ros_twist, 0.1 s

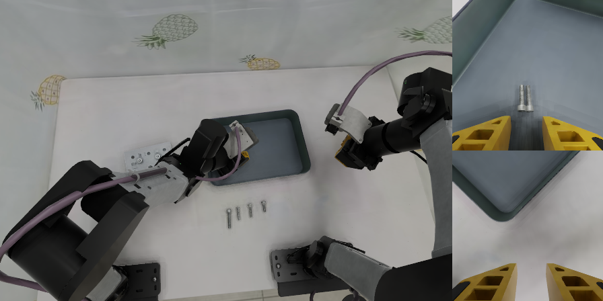R 235 -299 145, 16 21 -97, 77 -64 -1, 21. L 291 -85 27, 34 -69 -64, -89 -45 1, 22. Camera 77 2 702, 30 -7 -95, -9 -99 4

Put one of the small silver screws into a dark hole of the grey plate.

right_twist: {linear: {x: 0.000, y: 0.000, z: 0.000}, angular: {x: 0.00, y: 0.00, z: 0.00}}
right_gripper: {position: 0.021}
left_twist: {linear: {x: -0.003, y: 0.000, z: -0.004}, angular: {x: 0.01, y: 0.01, z: -0.02}}
left_gripper: {position: 0.021}
